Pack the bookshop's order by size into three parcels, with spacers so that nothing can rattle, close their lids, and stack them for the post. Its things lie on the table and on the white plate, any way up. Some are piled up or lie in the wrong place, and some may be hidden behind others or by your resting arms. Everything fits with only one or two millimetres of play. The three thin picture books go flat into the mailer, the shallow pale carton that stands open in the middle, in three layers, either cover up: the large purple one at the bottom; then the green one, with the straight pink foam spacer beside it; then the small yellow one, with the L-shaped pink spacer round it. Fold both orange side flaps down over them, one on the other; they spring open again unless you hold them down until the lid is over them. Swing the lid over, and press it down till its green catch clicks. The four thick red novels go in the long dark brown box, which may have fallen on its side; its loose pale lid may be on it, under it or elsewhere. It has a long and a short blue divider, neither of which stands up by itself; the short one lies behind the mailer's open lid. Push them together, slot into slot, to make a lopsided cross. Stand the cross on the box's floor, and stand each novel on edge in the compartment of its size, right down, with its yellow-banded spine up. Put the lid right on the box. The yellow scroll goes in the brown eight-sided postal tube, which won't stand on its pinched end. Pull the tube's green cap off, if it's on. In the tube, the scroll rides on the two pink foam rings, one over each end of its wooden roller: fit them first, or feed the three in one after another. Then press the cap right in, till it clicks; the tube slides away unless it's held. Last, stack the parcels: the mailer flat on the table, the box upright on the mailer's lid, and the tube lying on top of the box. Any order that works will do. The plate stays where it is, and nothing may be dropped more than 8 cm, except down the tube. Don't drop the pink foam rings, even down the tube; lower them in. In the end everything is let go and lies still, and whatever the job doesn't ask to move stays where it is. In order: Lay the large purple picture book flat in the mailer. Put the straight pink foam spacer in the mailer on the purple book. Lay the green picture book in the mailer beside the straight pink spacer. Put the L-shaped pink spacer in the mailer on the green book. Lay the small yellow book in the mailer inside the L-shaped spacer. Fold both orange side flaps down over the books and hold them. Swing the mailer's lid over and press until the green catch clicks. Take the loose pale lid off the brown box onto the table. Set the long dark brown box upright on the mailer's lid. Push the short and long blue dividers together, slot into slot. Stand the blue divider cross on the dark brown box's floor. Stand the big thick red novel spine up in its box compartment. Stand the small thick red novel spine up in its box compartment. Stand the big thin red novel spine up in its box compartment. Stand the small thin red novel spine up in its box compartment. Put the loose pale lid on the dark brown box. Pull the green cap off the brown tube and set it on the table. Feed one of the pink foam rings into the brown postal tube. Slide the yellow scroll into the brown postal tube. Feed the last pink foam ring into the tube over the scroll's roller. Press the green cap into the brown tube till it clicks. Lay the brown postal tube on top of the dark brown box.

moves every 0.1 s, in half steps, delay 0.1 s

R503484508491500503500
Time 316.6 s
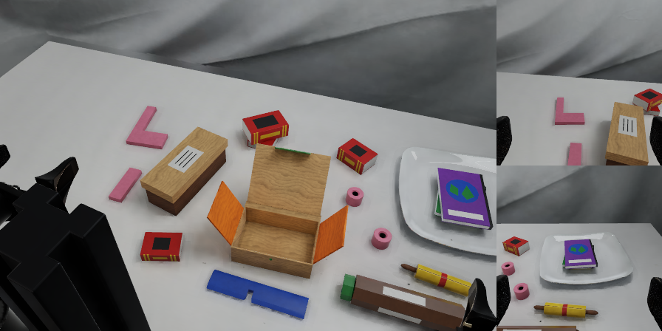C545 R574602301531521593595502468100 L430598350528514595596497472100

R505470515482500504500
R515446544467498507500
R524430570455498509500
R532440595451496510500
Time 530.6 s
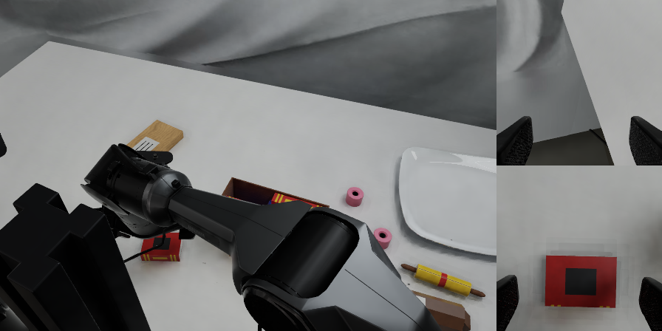C545 R464640351500594535600500500088 L381612382468540586517592464069

L499492503
L499496503
hold
hold
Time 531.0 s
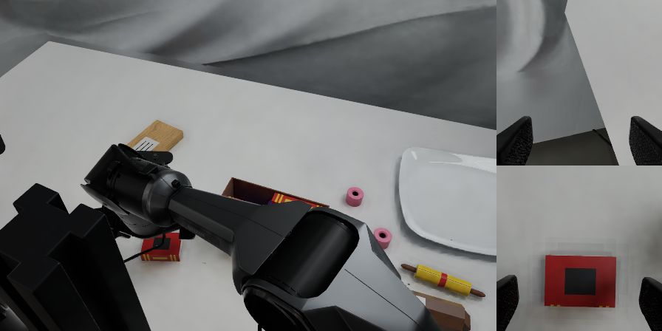C545 R464640351500594535600500500088 L380611383468539586516592464069

hold
R502526512
R503550522500502500500
R501562523
R503564527
R501544523
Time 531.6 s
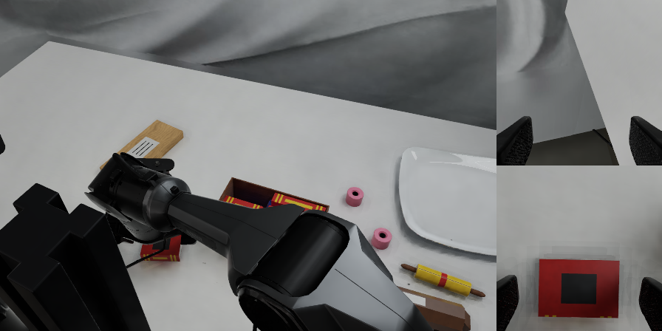C545 R464646352501594534600499500088 L380611383468539586516592464069

R498524520
R497512516501502504495
R496506514501500504495
R499508511
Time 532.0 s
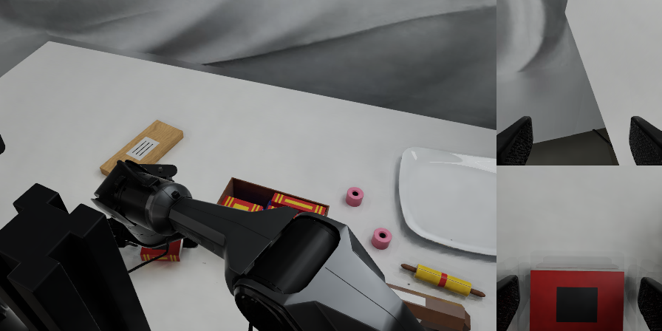C545 R464649353502594534600499499085 L380611383468539586516592464069

R501508508
R499510509
R500510506
R501508504498500501495
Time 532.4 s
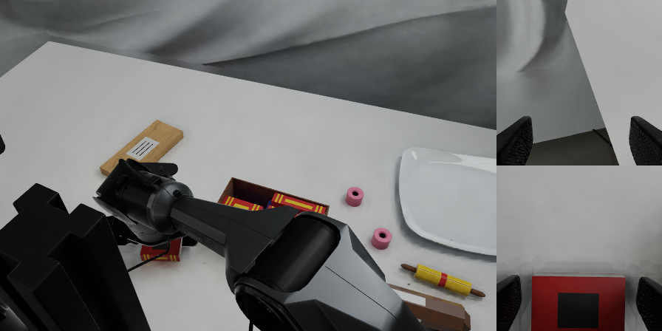C545 R464650354501594535600500499083 L380611383468539586516592464069

R499502503500500500495
hold
hold
hold
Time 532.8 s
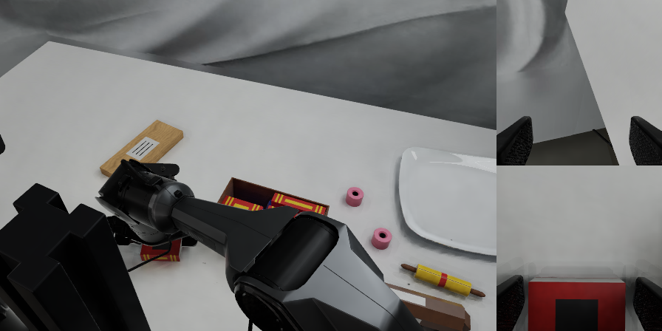C545 R464650355501594534600500499079 L380611383468539586516592464069

hold
R499500498500500500494
R501500497500500500494
hold
hold
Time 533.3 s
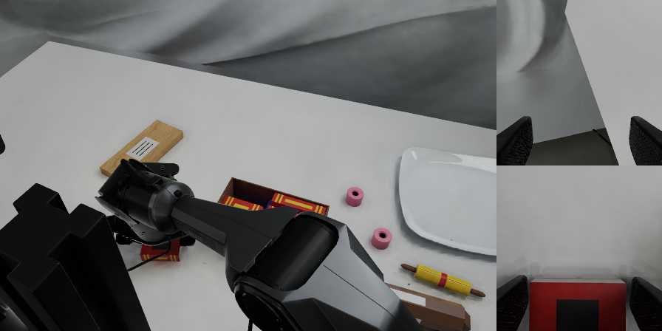C545 R464650355500594535600500499073 L380611383468539586516592464069

hold
hold
R499500498500500500480
R497498499500500500480
R497498499500500500490
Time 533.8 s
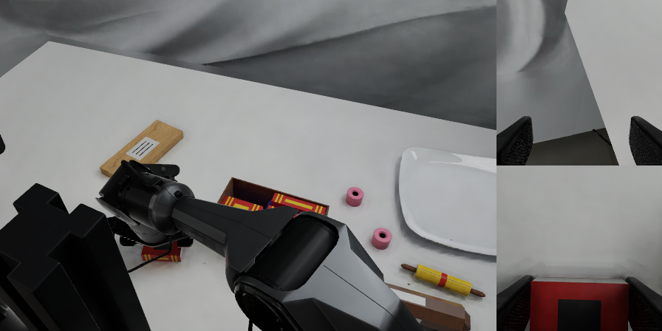C545 R465651355501594534600500499064 L380611383468539586516592464069

R498498501500500500490
R500498500500500500490
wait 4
R500486500
R500474500
R489438517507500508490
R477404531514502516490
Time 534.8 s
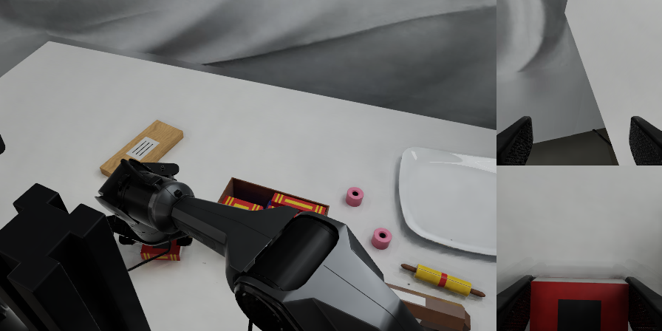C545 R464649355500594535600500499064 L380611383468539586516592464069

R471378544519502525490 L521500512501508502500
R473368550520504529490 L540500524499518504500
R500378561515510531490 L577500541499534509494
R521390575509514533490 L608498556498546513494
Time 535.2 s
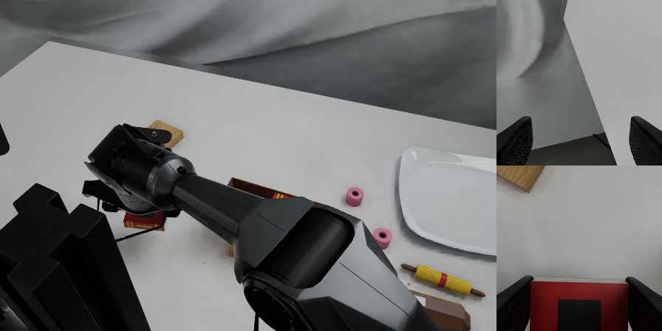C545 R459632361490590543599513498064 L384612385472539587514592463068

R551414586502518535490 L629500557499554515492
R568430593498522537490 L636500553499556515495
R580446593496524537490 L641502543499556515492
R583452590496524537490 L644502533499556515494
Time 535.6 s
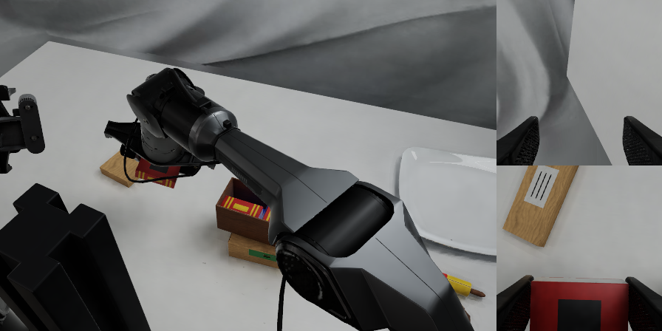C545 R467620374479587545594530486064 L403612394495539592497592460058

R589456586496524537490 L647504522501556516493
R592460583496524537490 L646506514503554516495
R600464576498524537490 L647506503503554516492
R604468570499524534490 L647504496505554513495
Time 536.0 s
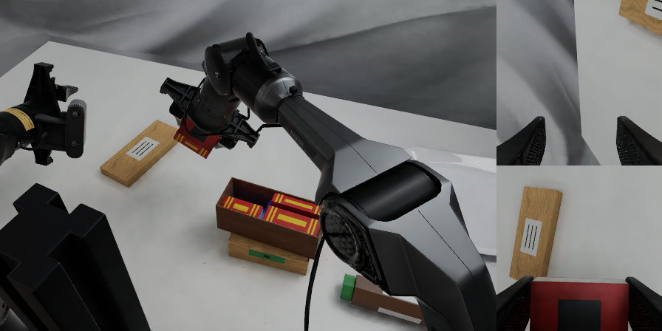C545 R483616387469584544584546470064 L427613398520540589478591464049

R600494540492522526490 L647504486505554513494
R593524513484520516490 L647506477505554513500
R566544484481512506490 L645508465506554513500
R543550471481506500490 L642508458506554513500
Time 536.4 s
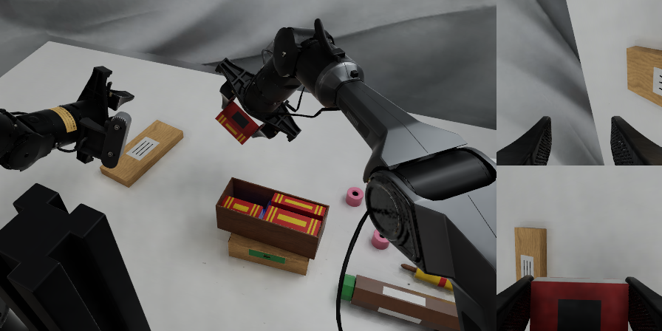C545 R499617392465583542572553456064 L450614396543541580463589474042

R524536473487502498490 L638508447508552512500
R515520482493502498490 L636508441508552512500
R510504492 L629510433508552510500
R506494500 L623510428510550509500
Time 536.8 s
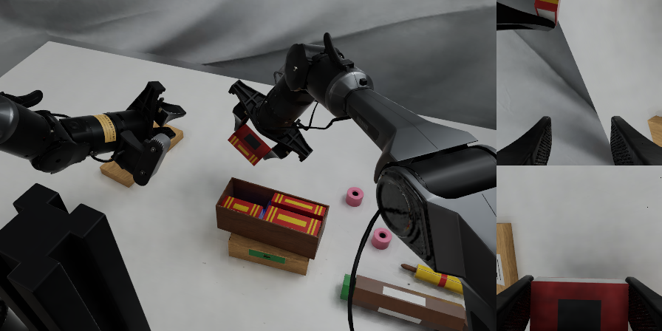C545 R503625388467588535572547450064 L472616388562542566452587489042

R506490504 L603508431509544508500
R506490506 L586506437508538506500
R506492506 L559504455506526504500
R506490506 L542502467506520504500
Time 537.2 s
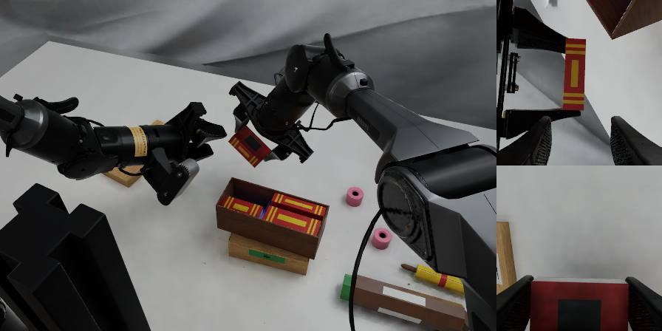C545 R503625387467588535572547450064 L488618378574543552448586503042

R504492505 L523500480503512503500
R503496503 L511500488503506501500
L506500494
L504500494
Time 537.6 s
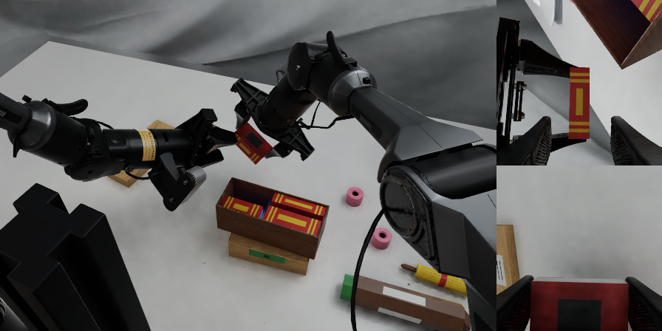C545 R504624388467587536572548450064 L492618376576543548448585507042

L504500494
L502500495
L503500497
hold
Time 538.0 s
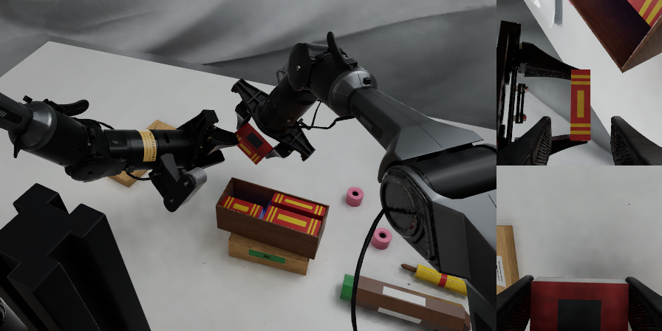C545 R504624388467587536572548450064 L492618375577543548448585508042

hold
hold
hold
L518510511
L535520522498500501500
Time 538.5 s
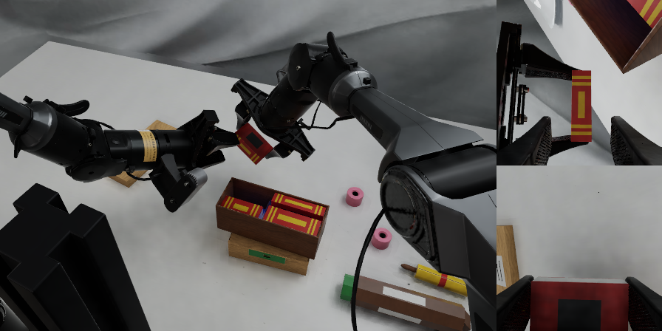C545 R504624388467587536572548450064 L493618375577543548447585508042

L543520526
L538516525
L525510517
L515506512
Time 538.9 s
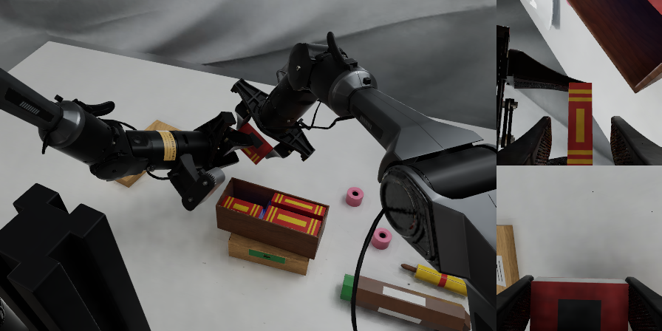C545 R504624388467587536572548450064 L499622378577544547447585508042

L506502506500500500495
L504500505500500500495
L503498503
hold
